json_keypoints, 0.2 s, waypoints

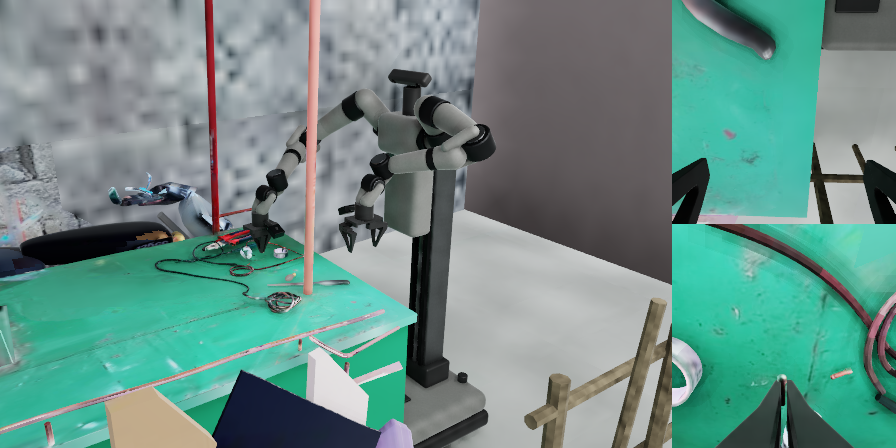R 476 -172 51, 0 0 -100, 99 13 0, 3. L 310 172 141, 3 0 -100, -100 1 -3, 89. Camera 1312 1494 817, -53 -78 -34, -83 56 0
{"right": {"points": [476.3, -172.1, 170.9, 464.8, -173.5, 50.9, 487.6, -170.6, 50.9]}, "left": {"points": [306.7, 172.7, 261.3, 255.3, 172.6, 140.0, 364.4, 171.7, 142.8]}}

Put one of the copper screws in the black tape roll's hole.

{"right": {"points": [463.8, -176.7, 169.0, 453.9, -176.4, 48.9, 475.0, -175.3, 49.0]}, "left": {"points": [305.0, 174.1, 259.4, 253.6, 174.0, 138.0, 362.7, 173.1, 140.8]}}
